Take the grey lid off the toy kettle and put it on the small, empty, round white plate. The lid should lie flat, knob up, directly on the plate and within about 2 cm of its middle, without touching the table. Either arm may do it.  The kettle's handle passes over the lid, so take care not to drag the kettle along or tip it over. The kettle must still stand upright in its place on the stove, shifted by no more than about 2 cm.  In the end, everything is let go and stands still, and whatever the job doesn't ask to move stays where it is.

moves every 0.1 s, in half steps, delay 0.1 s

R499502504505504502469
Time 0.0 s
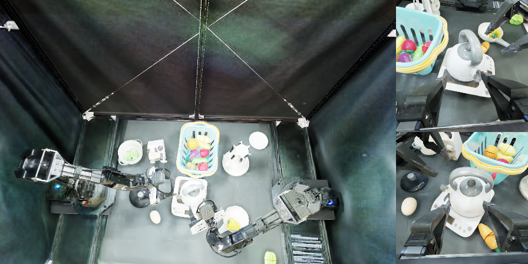C565 R505777292459549577589503546060 L483777309585553504511489401061

R500504511510510503469
R496502518519518506482
R491496522522522509500
R491492516515516507500
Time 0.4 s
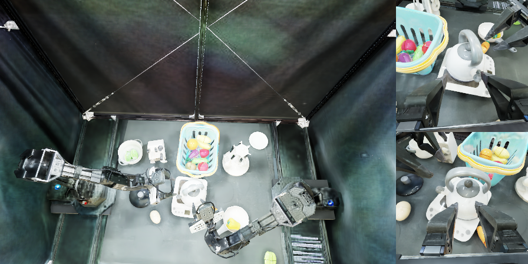C565 R506779295465541584592500539030 L483777309585553504511489401061

R491492516513516508500
R491492516513516508500
R492494520515518507500
R493494517513516506500
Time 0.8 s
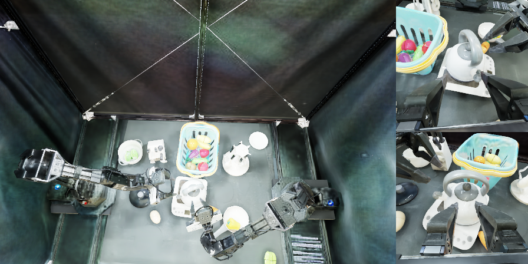C565 R505779296470534589595498533030 L483777309585553504511489401061

R493492522513516506500
R491492524513518506500
R494490519510512505500
R495488515505508507500
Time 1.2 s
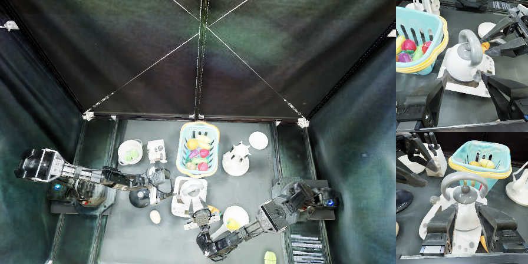C565 R504780299477525594597496524030 L483777309585553504511489401061

R495488510502504506500
R495490510499504504500
R494488508500504506500
R496490508
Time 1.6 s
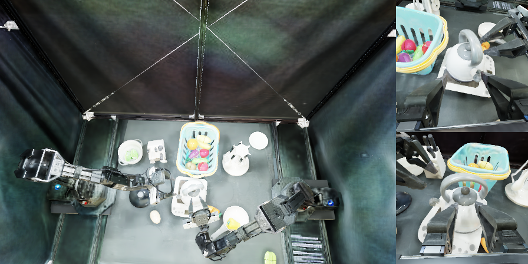C565 R504780299478524594597497524030 L483777309585553504511489401061

R498492507
R497496503
hold
hold
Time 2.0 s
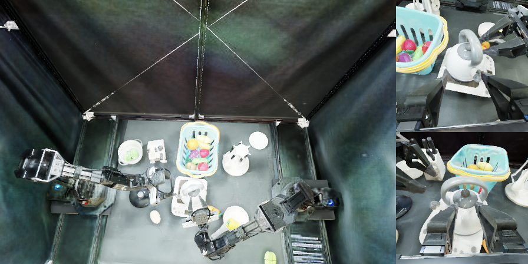C565 R504779300479524595597499522030 L483777309585553504511489401061

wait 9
R498496513
R495494527
R496494525
R497494529
R497494522
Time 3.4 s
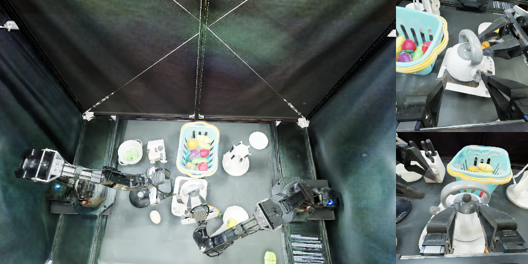C565 R503779303479524595598499521030 L483777309585553504511489401061

R500494523
R501492515
R500492513
R500490513
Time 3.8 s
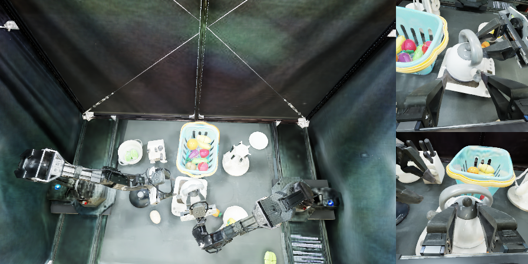C565 R502780306479524595598499522030 L483777309585553504511489401061

R500490513
R501490515
R502496512
R503496509
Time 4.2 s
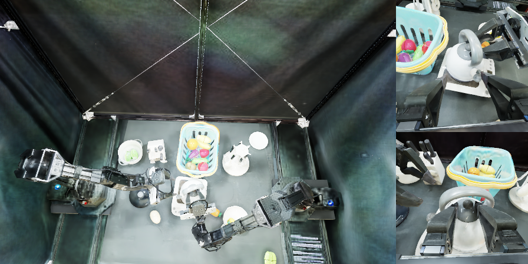C565 R501780308479523595598499522030 L483777309585553504511489401061

R504498505
R504498505
R504498505
R506498504
R504498505
R504496505
R503498503
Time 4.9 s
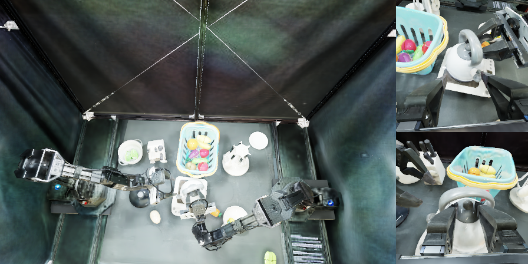C565 R501780308479524595597499522030 L483777309585553504511489401061

hold
hold
hold
hold
R502498499500498500478
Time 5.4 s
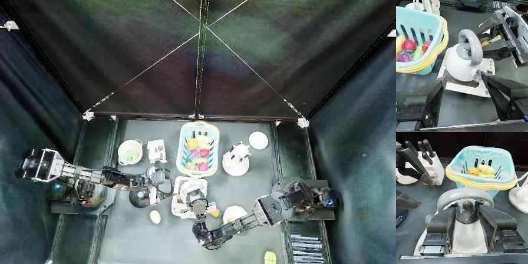C565 R502780309479524595598499522030 L483777309585553504511489401061

R499498498500498500478
R499502498499498498488
R499502498500500500490
R499504498499500498490
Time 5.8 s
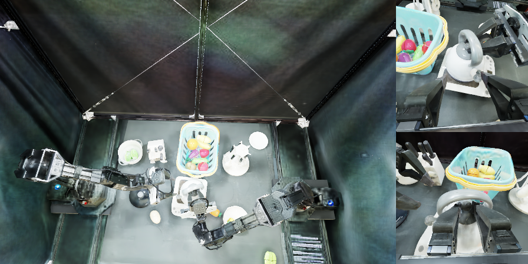C565 R502779309479524595598499522019 L483777309585553504511489401061

R499504498499500498490
R499496498
R499488498
R499486496
R499486496
R500486489
R502484482
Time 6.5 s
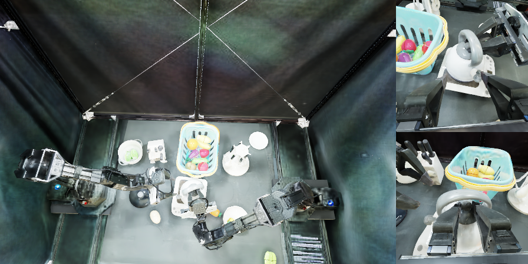C565 R502779309479525595598498522019 L483777309585553504511489401061

R507482470
R509480454
R513476440
R516476431
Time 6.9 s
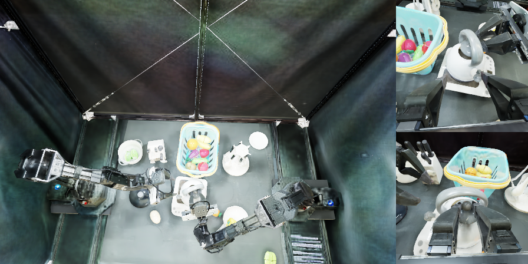C565 R504778305480525595598498521019 L483777309585553504511489401061

R521478446
R527480463496500501490
R550486485494502502490
R571492496494504500490
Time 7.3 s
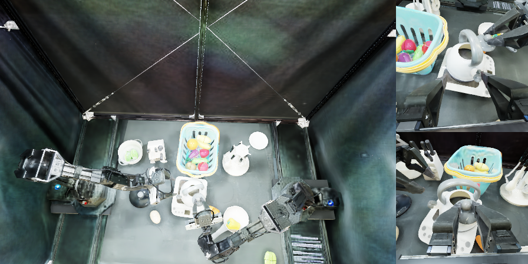C565 R508775297480526594598498521019 L483777309585553504511489401061

R582496499496506499490
R556496497
R558500503498502501490
R570502512498502501490
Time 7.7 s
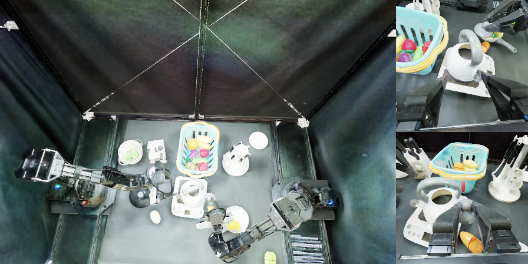C565 R521775298483529594598499518019 L483777309585553504511489401061

R579502515496502501490
R558504509
R560504513498502501490
R568506519499504498490
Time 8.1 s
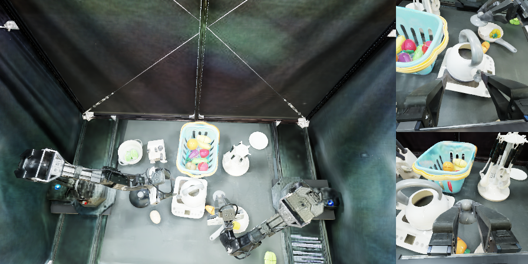C565 R532775301485531594599500516019 L483777309585553504511489401061

R578506524
R557506516499502498490
R557506518
R564508526497502499490
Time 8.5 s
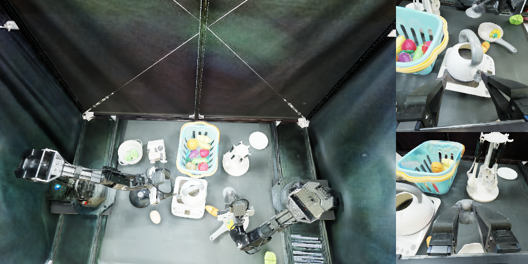C565 R543776305487532594599500514019 L483777309585553504511489401061

R575510533
R557508525
R556508527501500496490
R562510533499502496490
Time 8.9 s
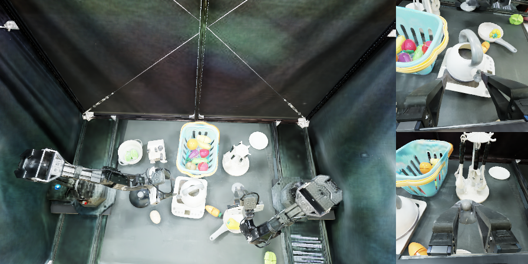C565 R554776310488534593599500513019 L483777309585553504511489401061

R570510543
R554508532
R552510535499500496490
R558510543
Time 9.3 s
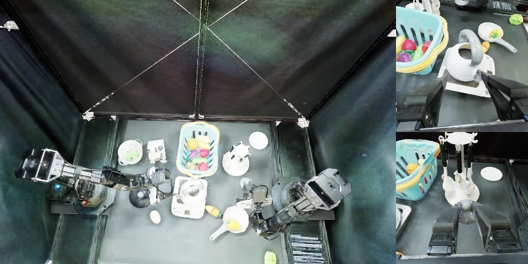C565 R564777317489536592599501512019 L483777309585553504511489401061

R566510551499502496490
R550508540
R550510546
R555510553501502496490
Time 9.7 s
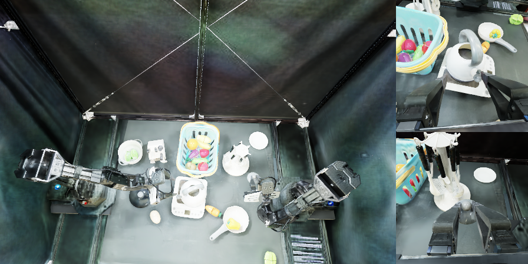C565 R573778324489539592599501512019 L483777309585553504511489401061

R560512564499502496490
R546508547
R542510549500500494490
R546510558499498492490
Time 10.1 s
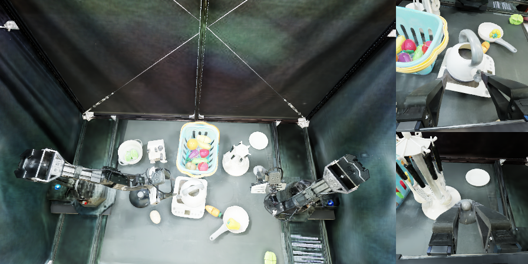C565 R581779332489541590599503511019 L483777309585553504511489401061

R554512570499500492490
R540510554500500494490
R536512555499498492490
R535514564499496492490
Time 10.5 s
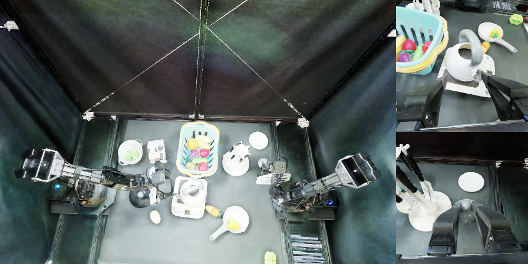C565 R587781342488544589599503512019 L483777309585553504511489401061

R540516566497498492490
R536518568495498493490
R528522569493496492490
R525526572492494490490
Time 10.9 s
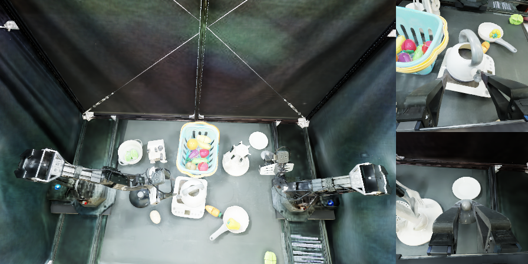C565 R592783355487547587599504512019 L483777309585553504511489401061

R520530569490492489490
R511540568488490489490
R499542570486490490490
R490542567486488490490
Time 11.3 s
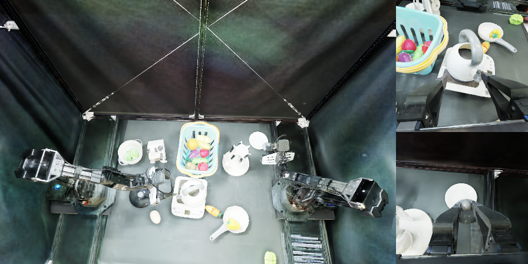C565 R595787367486551585599503515019 L483777309585553504511489401061

R484542557486488490490
R482540546487488492490
R484534539489492493490
R492526526492496494490
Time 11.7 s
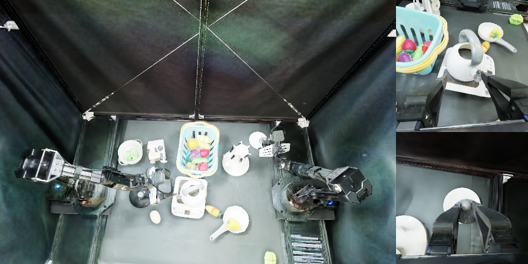C565 R592791375482557580598501521019 L483777309585553504511489401061

R492526520492496496490
R491524518493498498490
R493526515493498498490
R492524513493498498490
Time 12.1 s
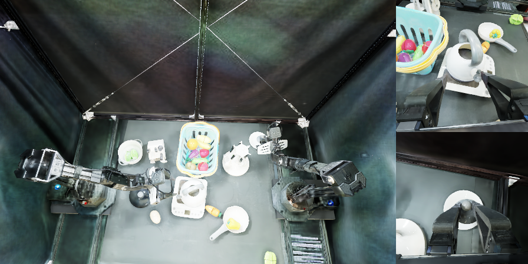C565 R591794378480559578597501524019 L483777309585553504511489401061

R495524515493500498490
R495524515493500498490
R493522515495500498490
R497518510
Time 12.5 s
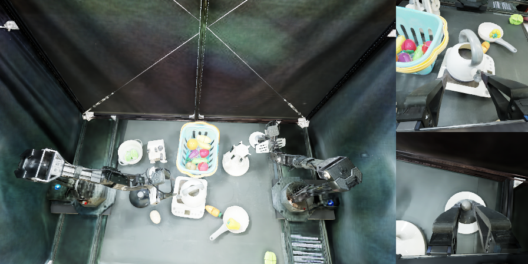C565 R589796380479561577597501525019 L483777309585553504511489401061

R498514507
R501512504
R499512504
R499512504
R499512504
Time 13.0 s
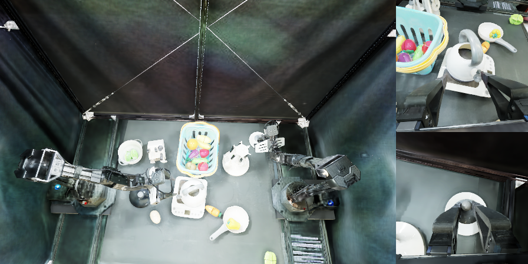C565 R589796380480561576597500525019 L483777309585553504511489401061

R501508502
R501504502
hold
hold
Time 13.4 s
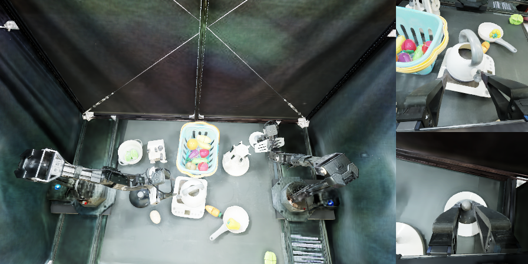C565 R589797381480562576597500525019 L483777309585553504511489401061

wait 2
R503508501
R502516506
R502520506
R502522506
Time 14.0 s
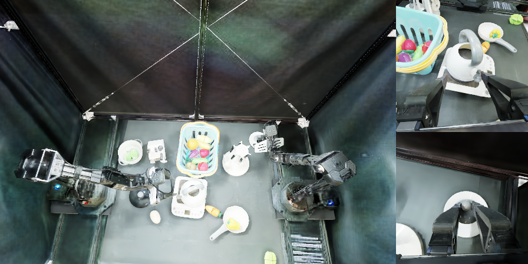C565 R589799381480562576597501525019 L483777309585553504511489401061

R501516504
R503512501
R503508501
R503506501
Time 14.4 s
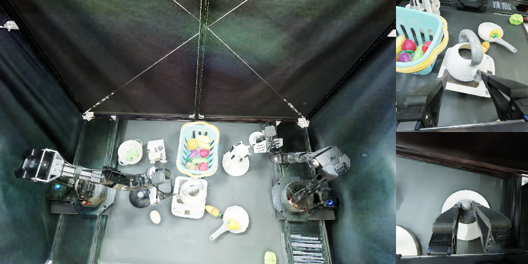C565 R589802382480562576597500525019 L483777309585553504511489401061

R504506499497500499522
R505504496497500499522
R505504496497500499515
R503502497
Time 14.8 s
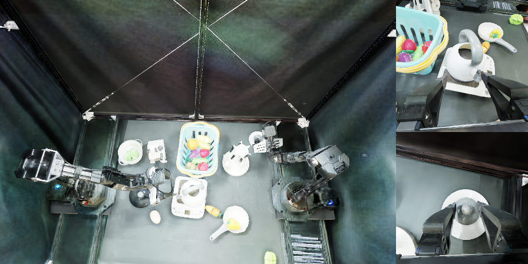C565 R589802382480562576597500525038 L483777309585553504511489401061

R503502497
R501502497
hold
R502492493
R500482494
R503460484500500500520
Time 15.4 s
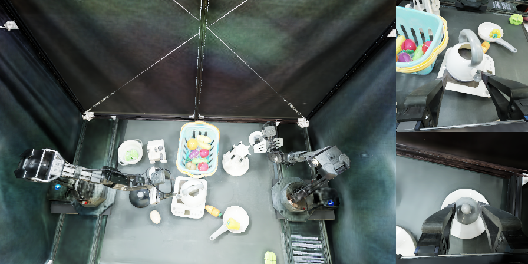C565 R589801382480562576597500525039 L483777309585553504511489401061

R505442477501500502521
R505430471501500502511
R503428467
R498454475
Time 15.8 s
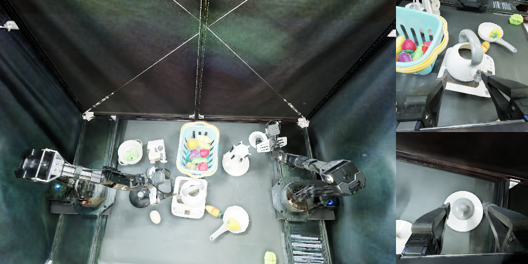C565 R591790378481562576597497526059 L483777309585553504511489401061

R495482485496502508500
R495500491
R496502495
R497500497
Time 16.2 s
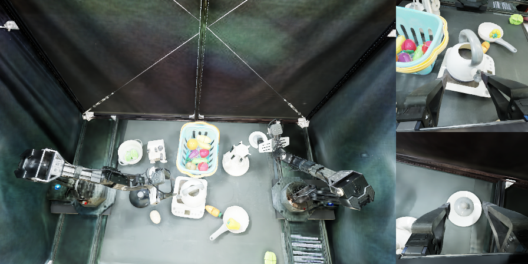C565 R591788377480562576597501524059 L483777309585553504511489401061

R496500495
R497502497
hold
hold
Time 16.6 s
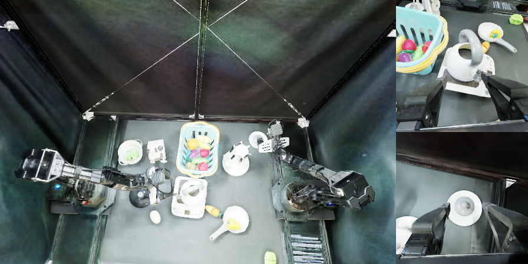C565 R591788377480562576597501525059 L483777309585553504511489401061

hold
hold
hold
hold
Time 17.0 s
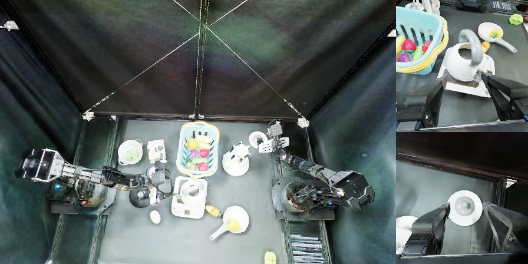C565 R591788377480562576597501525059 L483777309585553504511489401061

hold
hold
hold
hold
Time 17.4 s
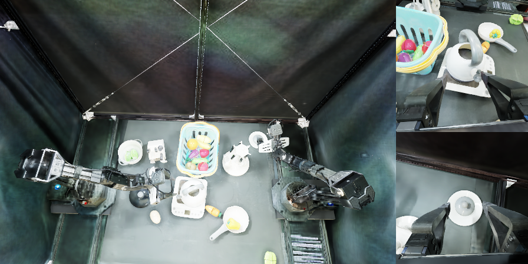C565 R590788377480562576597501525059 L483777309585553504511489401061

hold
hold
hold
hold
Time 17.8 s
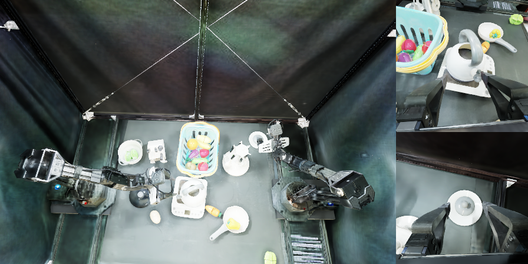C565 R591788377480562576597501525059 L483777309585553504511489401061

done
